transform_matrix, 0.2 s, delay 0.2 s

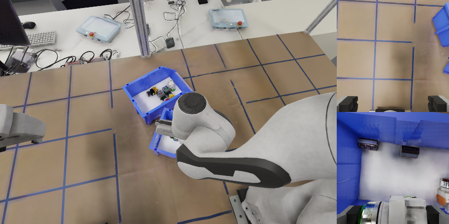R 305 -80 174, -4 3 -100, -41 -91 -1, 62. L 328 373 387, 0 -2 -100, 3 -100 2, 78. Camera 152 9 799, 40 -9 -91, -21 -98 0
right matrix: 0.910 -0.412 -0.045 0.305 -0.411 -0.911 0.028 -0.080 -0.052 -0.007 -0.999 0.174; gripper: 0.062
left matrix: 1.000 0.031 0.001 0.328 0.031 -0.999 -0.021 0.373 0.001 0.021 -1.000 0.387; gripper: 0.078

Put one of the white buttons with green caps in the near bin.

right matrix: 0.886 -0.461 -0.057 0.279 -0.460 -0.888 0.031 -0.078 -0.064 -0.001 -0.998 0.123; gripper: 0.022
